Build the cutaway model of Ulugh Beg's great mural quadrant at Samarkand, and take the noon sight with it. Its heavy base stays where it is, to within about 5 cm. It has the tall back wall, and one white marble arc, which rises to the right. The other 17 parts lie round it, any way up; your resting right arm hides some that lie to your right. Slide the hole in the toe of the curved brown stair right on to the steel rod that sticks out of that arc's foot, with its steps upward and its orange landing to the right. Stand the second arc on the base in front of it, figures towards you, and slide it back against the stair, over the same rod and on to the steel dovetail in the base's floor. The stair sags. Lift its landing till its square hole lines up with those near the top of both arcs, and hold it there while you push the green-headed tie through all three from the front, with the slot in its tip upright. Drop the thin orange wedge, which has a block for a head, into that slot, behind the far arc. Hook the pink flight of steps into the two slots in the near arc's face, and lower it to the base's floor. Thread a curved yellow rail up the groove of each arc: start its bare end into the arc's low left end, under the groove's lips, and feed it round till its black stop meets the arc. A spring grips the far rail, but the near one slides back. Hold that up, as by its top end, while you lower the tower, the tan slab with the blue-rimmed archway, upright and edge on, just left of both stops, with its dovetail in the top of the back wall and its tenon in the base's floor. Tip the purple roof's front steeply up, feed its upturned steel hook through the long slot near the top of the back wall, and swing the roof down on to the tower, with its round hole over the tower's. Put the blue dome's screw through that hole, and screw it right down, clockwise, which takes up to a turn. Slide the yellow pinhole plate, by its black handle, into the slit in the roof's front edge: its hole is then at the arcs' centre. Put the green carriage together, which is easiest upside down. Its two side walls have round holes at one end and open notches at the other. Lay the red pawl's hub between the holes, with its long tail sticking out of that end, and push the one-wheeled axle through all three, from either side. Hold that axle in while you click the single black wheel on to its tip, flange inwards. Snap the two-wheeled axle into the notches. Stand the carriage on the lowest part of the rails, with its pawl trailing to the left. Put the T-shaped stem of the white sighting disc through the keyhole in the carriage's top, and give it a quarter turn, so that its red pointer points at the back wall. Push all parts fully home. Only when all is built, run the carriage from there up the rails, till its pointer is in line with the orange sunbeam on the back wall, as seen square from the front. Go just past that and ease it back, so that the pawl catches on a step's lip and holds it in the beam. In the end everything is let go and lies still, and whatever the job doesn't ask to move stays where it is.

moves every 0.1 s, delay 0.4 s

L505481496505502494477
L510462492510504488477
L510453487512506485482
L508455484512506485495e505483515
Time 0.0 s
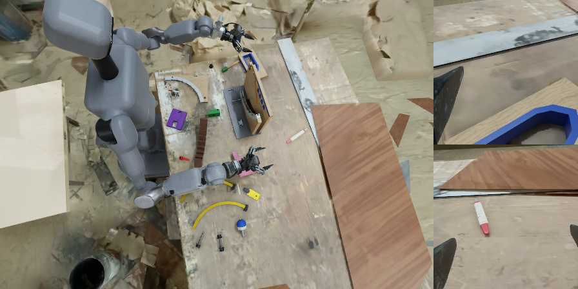C575 R565733300589529535537500407089e416742252 L556735464594527481480502402088e399744482

L505460481512506486500e505484514
L503461479513507487500
L501464475513507487500
L500463476513507487500
L497468471513508488500
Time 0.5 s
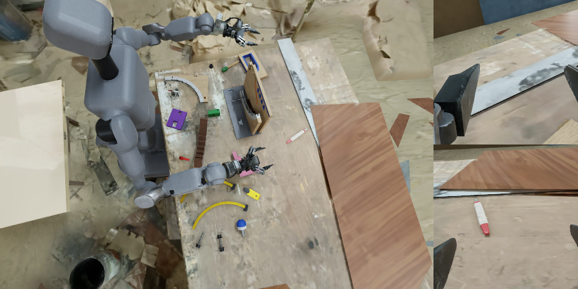C575 R565733300589529535537500407089e416742252 L560714459597508477476527407066e401740485

L496469472514507487500
L494473468514508488500
L493476467514508488500
L492478467513508488500
L491483466513508490500
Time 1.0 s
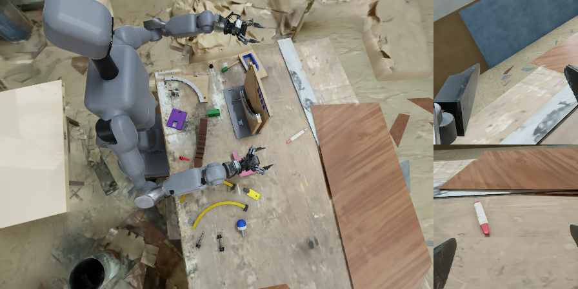C575 R565733300589529535537500407089e416742252 L559696446593492465474554420066e405735489

L493489478508505494500
L492490477508505493500
L490491470512507491500
L492493476509506493500
L491493477508505493500
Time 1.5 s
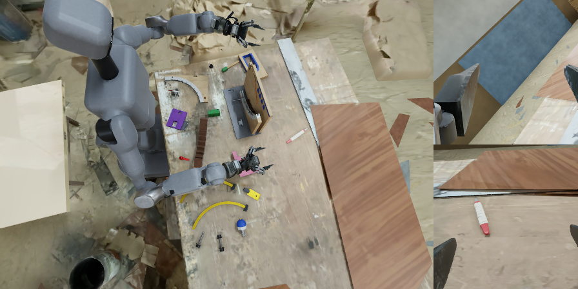C575 R565733300589529535537500407089e416742252 L555687430586485451476574437066e408732490

L489495471511506492500
L490496475508506494500
L490497475508506494500
L488499469511507492500
L489499474509506493500
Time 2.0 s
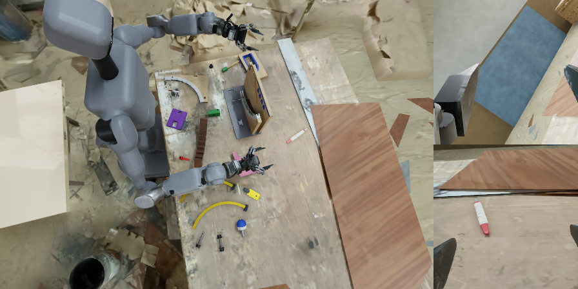C575 R565733300589529535537500407089e416742252 L550684418578484440482587454066e411731490

L488500474509506493500
L486502469511507492500
L488501473508506494500
L488503474508506494500
L486506469510507492500
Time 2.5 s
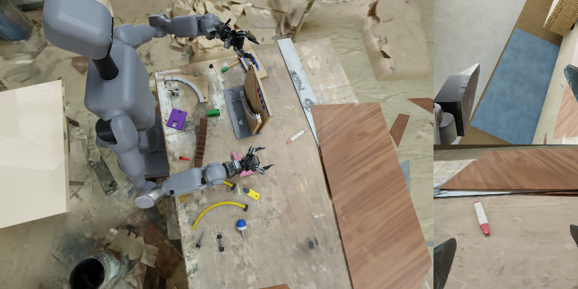C575 R565733300589529535537500407089e416742252 L545684405570486430489595470066e414730490

L487504472508506494500
L486505473508507494500
L484506470511508492500
L487507473509506493500
L486506473508506493500
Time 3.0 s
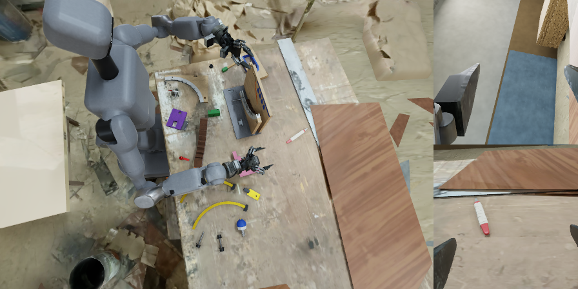C575 R565733300589529535537500407089e416742252 L538686391560490421498599486066e417730489

L483509470509508492500
L485507473508507493500
L485508474508507493500
L482510470509508492500e511493499
L484508473508507493500e510490501
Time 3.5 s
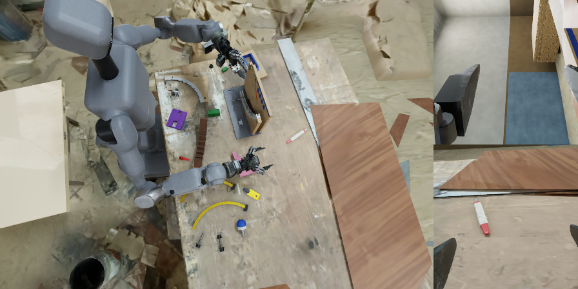C575 R565733300589529535537500407089e416742252 L530690378549497413511599502066e422730487

L484510474509507493500
L482511472509508491500
L483509474507507493500
L483510475507507493500e512487501
L481512473509508491500e514482503
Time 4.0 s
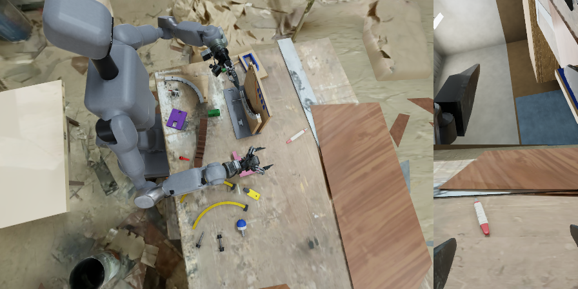C575 R565733300589529535537500407089e416742252 L523695365539505408525596515066e427728485

L482512476508508493500
L482511475508508493500
L481513474509508491500e515486498
L483511477507507492500e513480502
L482513479507508492500
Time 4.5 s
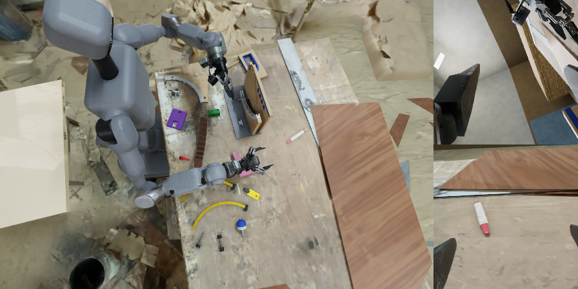C575 R565733300589529535537500407089e416742252 L514701353528513405540589524066e433724484

L480516476509509491500
L483512480507507493500e514483498
L482511481507508492500e515477500
L481517479509509490500
L483514482507507493500
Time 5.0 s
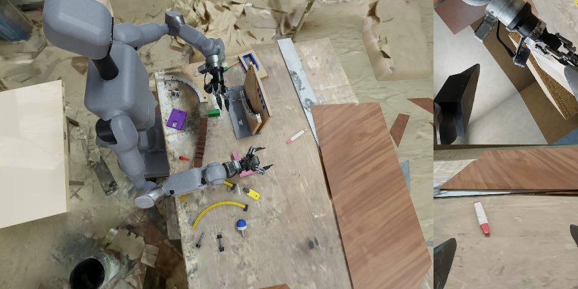C575 R565733300589529535537500407089e416742252 L506708341518523404556577529066e440718483

L482514483506508493500e514480497
L479517481508510490500e518473495
L485514486507507492500
L484515486507508492500
L480519483509510490500e517477490
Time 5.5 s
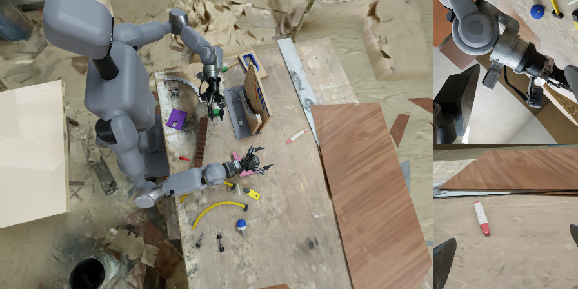C575 R565733300589529535537500407089e416742252 L497715333509532406570565529066e447712479

L484513487506507493500e514472495
L486515491507507492500
L482522489509510490500
L476525485510513489500e519472484
L479526488510512488500e518464483
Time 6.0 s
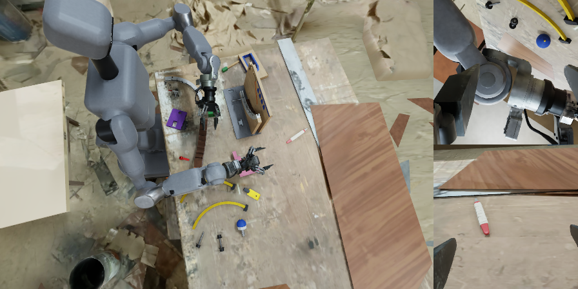C575 R565733300589529535537500407089e416742252 L489722325501543410583550525066e454702476

L483527492511512487500
L482527494511512488500
L484527495511512488500e515466479
L486526497511511489500e514460477
L494517500508507492500
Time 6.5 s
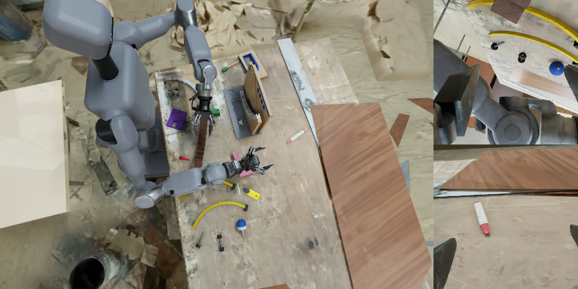C575 R565733300589529535537500407089e416742252 L480735320495558419595528514066e462689469

L496515501506506493500
L496517502507506493500e505469483
L494517501507507494500e505462480
L499510502505504495500
L501509503504503496500
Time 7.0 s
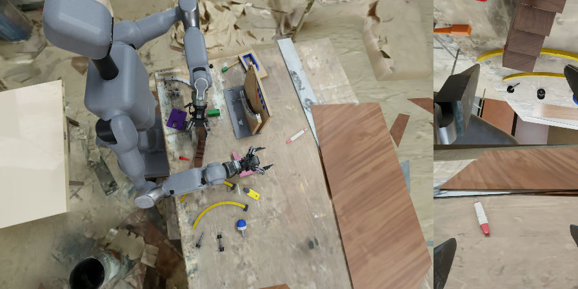C575 R565733300589529535537500407089e416742252 L475745319493570429599510501066e467676460

L499509503504503496500e500478487
L499510503504504496500e500474485
L501509503504503495500
L500509503504503496500
L499508502504503496500
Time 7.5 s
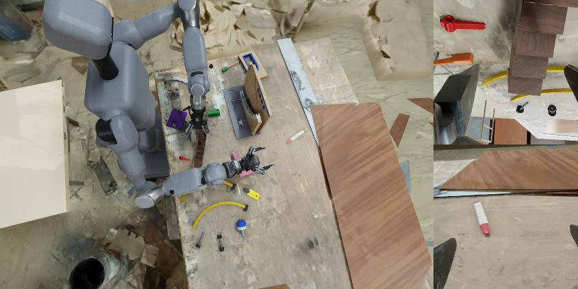C575 R565733300589529535537500407089e416742252 L473751319493576436600503493066e469666453

L499507502503503497500e499484489
L500504502e499486492
L501501502
hold
hold
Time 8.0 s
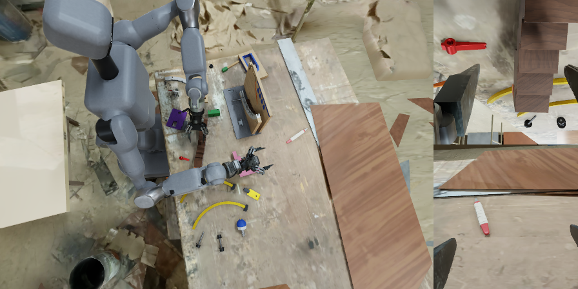C575 R565733300589529535537500407089e416742252 L472754320495580441599497488066e469660448

hold
L506509490
L511516482
L511515484500499501500
L509513488
L506513488
L503514489
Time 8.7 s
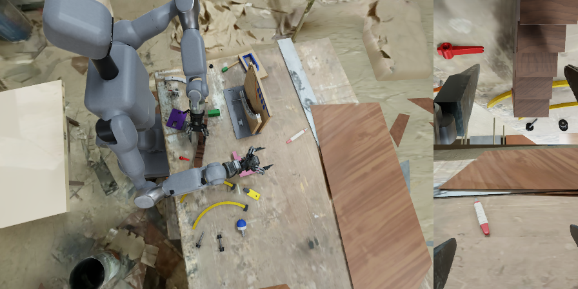C575 R565733300589529535537500407089e416742252 L474757317495581441599496487066e470658444

L503510493
L502508495
L501507495
L500508495
L500508496e503512498
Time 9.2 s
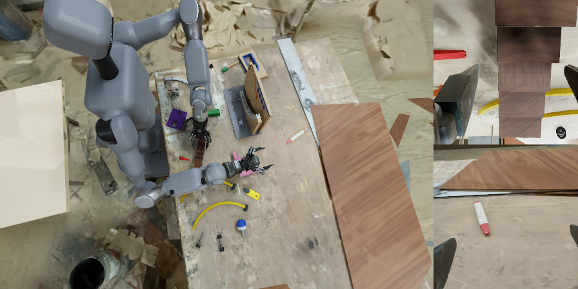C575 R565733300589529535537500407089e416742252 L476763311495581441599497488066e473663437

L501507496e503513499
L500506495
L501503496
L500502498
hold
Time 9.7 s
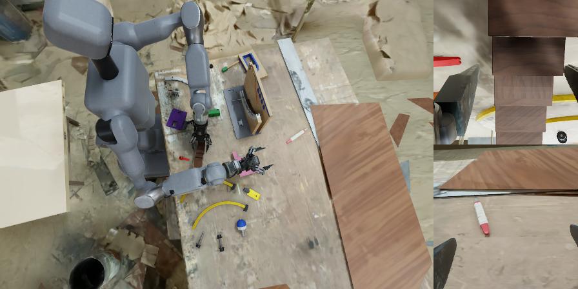C575 R565733300589529535537500407089e416742252 L476767309495581441599497488066e474666435

hold
hold
L500500500500500500460
L500500500500500500460
L500499500500500500460
L500499500500500500460
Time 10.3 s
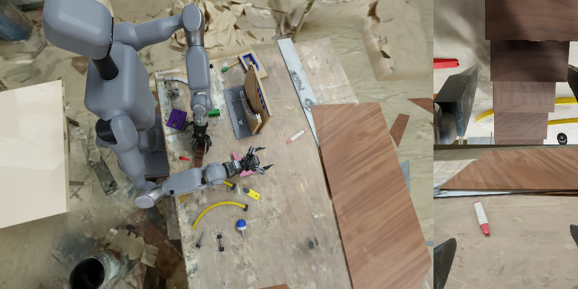C575 R565733300589529535537500407089e416742252 L477767308495581441599497488066e475668434

L500500500500500500460
L500500500500500500460
hold
hold
hold
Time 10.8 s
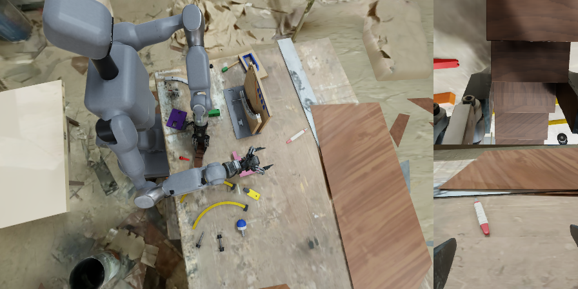C575 R565733300589529535537500407089e416742252 L477767308495581441599497488042e475668435

hold
L501489500
L501478501499499500490
L505477505496492502490
L508485511495485504490
L506494516495482506490
L502495515494483507490
L502495514493484507490e492507527
L503495514493483506490e491506525
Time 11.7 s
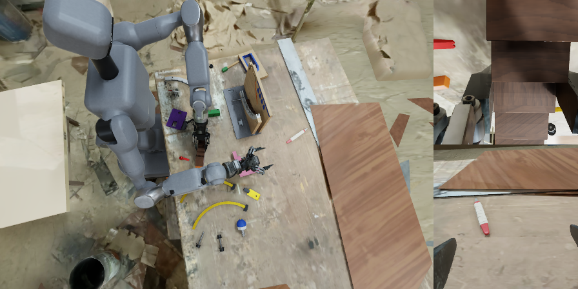C575 R565733300589529535537500407089e416742252 L480761311501579439600499500042e473668441

L504497516494483506490
L503497516494483507490
L503495514494483507490
L504494514493483506490
L504495514493483506490
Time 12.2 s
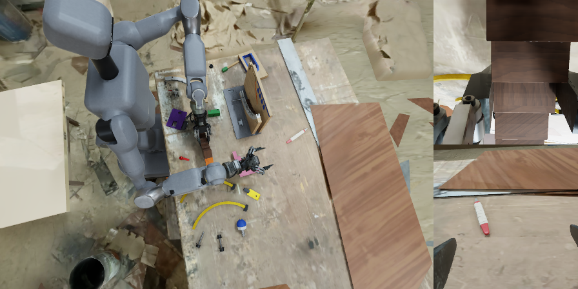C575 R565733300589529535537500407089e416742252 L483760319513573433594512531042e469674455

L504496514494483506490
L505494513494483506490
L505494514493483506490
L506495515494483506490
L505496515494483506490
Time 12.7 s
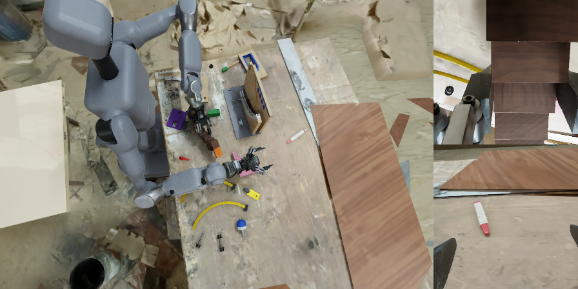C575 R565733300589529535537500407089e416742252 L486759327527569432578526557042e464681466

L506494514494483506490
L506495515494483506490
L503495508496490503490e494512506
L502496507496491503490e495512505
L503496507496490503490
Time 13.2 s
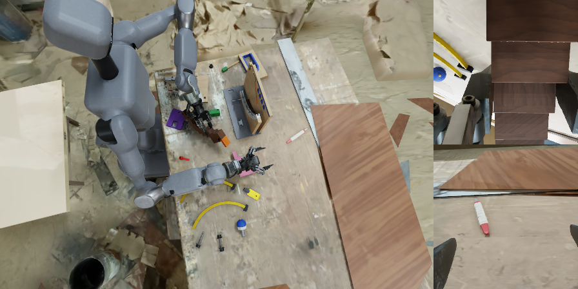C575 R565733300589529535537500407089e416742252 L490758335541566437553539575042e460687472

L504496508496490503490
L501496504497494502490
L502496504497494502490
L503496504497493502490
L503496505497492502490
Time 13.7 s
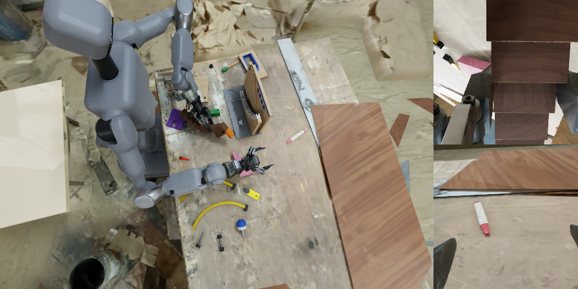C575 R565733300589529535537500407089e416742252 L493757340549565442535547581042e457692475

L502495505497492502490
L501495504497494502490
L501496501498497501490
L501497500
L500497499
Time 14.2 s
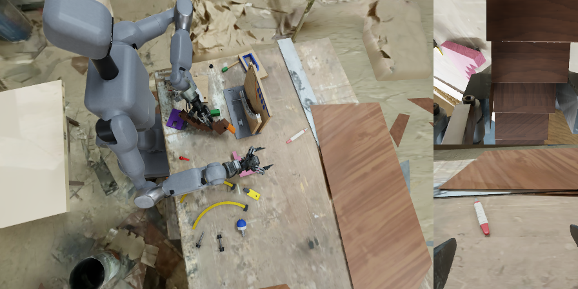C575 R565733300589529535537500407089e416742252 L494757343553565446522551583042e457694475

L500497498
L500497498
L500497498
L501497499
L501497499
L500498499
L500498499
L500498499
L500498499
L500498499
L500498499
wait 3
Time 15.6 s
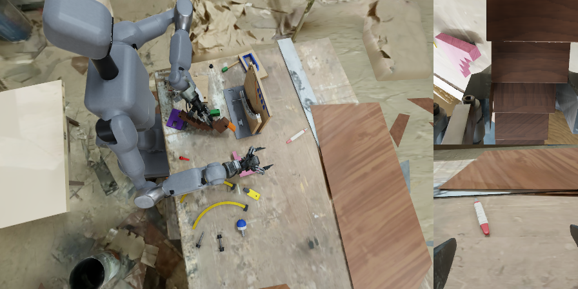C575 R565733300589529535537500407089e415740251 L494756343554565446519553583042e457695475

hold
R487504508499496502494
R475508516498491505494
R469510519497489506500e485470472
R480506510498494504500e490469473
R478510509497494504500
R471512515498491506500
R467511518499490507500e489466478
R479505510499494505500e494465479
R478508508498494505500
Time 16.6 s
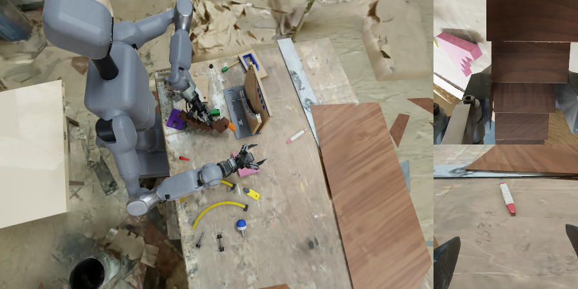C575 R554737307581536546549501413083e411731243 L495756343554565446519553583042e457695475

R471509512500492507500
R465509515501491508500e491462483
R478505509501495505500e496461484
R477508507499495506500
R469509511500494508500
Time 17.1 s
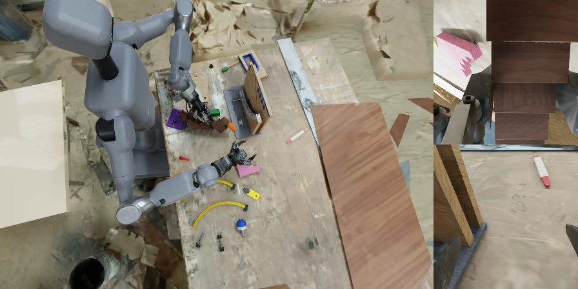C575 R541740314569544557561507421083e407718235 L495756343554565446519553583042e457694475

R464507514501493508500e494460490
R477505509501495505500e499461491
R476508508500495506500
R469507511501494507500
R464506515502493508500e489495499
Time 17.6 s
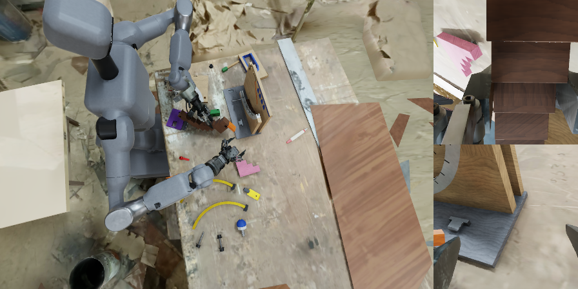C575 R527741320557549565567517428083e403705230 L495756343554565446519553583042e457694475

R477503510502496505500e494492499
R476504509501496505500
R469504511502495506500
R465503514503494507500
R478502509502496504500e495492499
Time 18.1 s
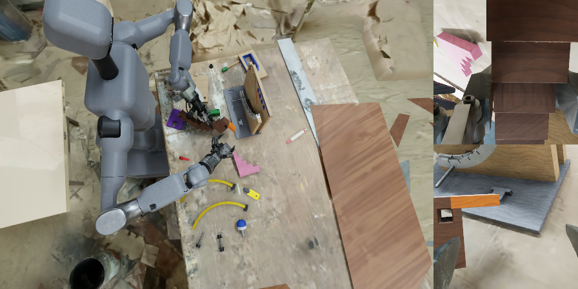C575 R514744324546553571571526435083e400697228 L495756343554565446519553583042e457694475

R478501509502496504500e495488498
R469504511501495507500
R465504513502495507500
R476501509502496504500
R480500507502497504500e496490499
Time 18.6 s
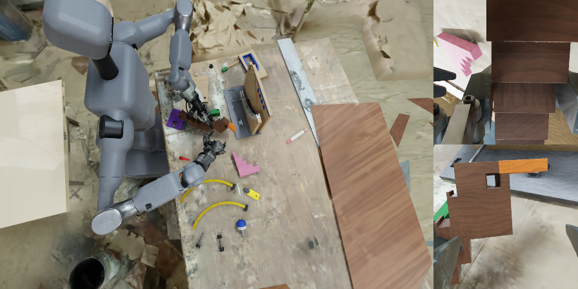C575 R501745329535555576573534441083e396698228 L495756343554565446519553583042e457694475

R482500507502497504500e498486498
R481502506501497504500
R485501505501498503500
R488500504501498502500e498492499
R490500504e501489498
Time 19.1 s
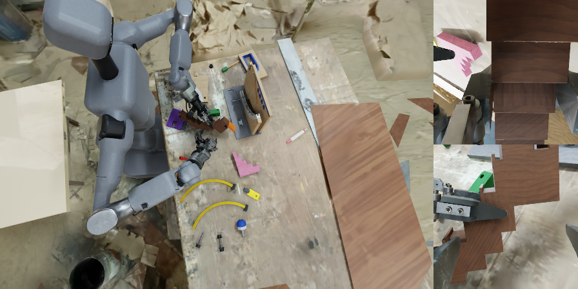C575 R489746333525555580574543448083e392696228 L495756343554565446519553583042e457694475

R491501503500498502500
R491501503
R492500503500499502500
R492500503501499502500e500493499
R496500502e502491499
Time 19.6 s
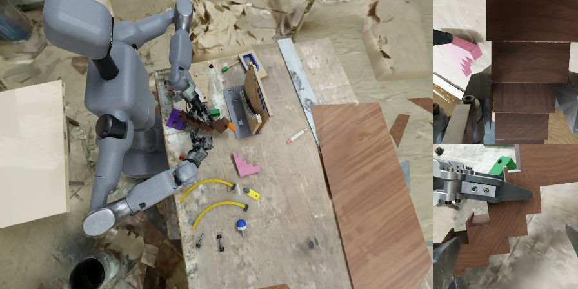C575 R484746335520555581574546451083e392693227 L495756343554565446519553583042e457694475

R497502500
R498501500
hold
hold
hold
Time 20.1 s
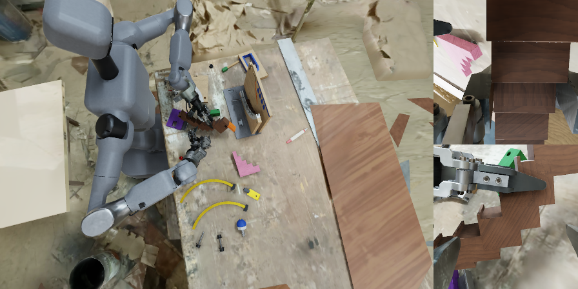C575 R481746336518555582573548452083e392691227 L495756343554565446519553583042e457694475

R502505509
R503510517500499500500
R500513519
R499511514
R500509511
R500508509
R500508508
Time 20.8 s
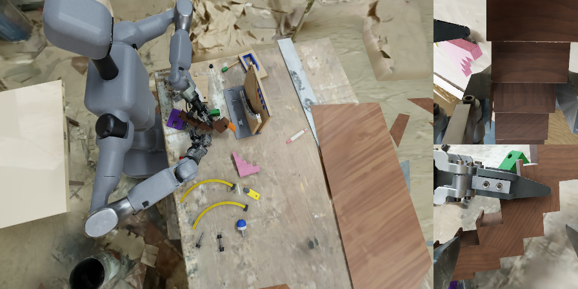C575 R482748341518554582574548452083e397688227 L495756343554565446519553583042e457694475

R500507507
R500506506
R501506505
R501506505
R500504503
